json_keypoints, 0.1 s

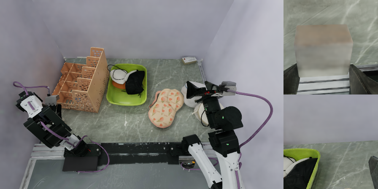R 191 -270 430, 97 13 20, 18 -96 -20, 90. L 145 460 94, 16 -10 -98, 2 -99 11, 51. Camera -188 1 957, 52 -4 -85, -2 -100 4
{"right": {"points": [74.2, -286.5, 405.6, 180.9, -217.4, 440.9, 200.2, -323.4, 418.7]}, "left": {"points": [126.1, 471.7, 211.4, 145.6, 424.3, 97.3, 144.0, 495.0, 89.8]}}

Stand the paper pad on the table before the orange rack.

{"right": {"points": [74.2, -286.5, 405.5, 180.9, -217.4, 440.9, 200.2, -323.4, 418.7]}, "left": {"points": [121.0, 464.3, 182.7, 148.0, 437.3, 68.0, 143.0, 466.7, 63.8]}}
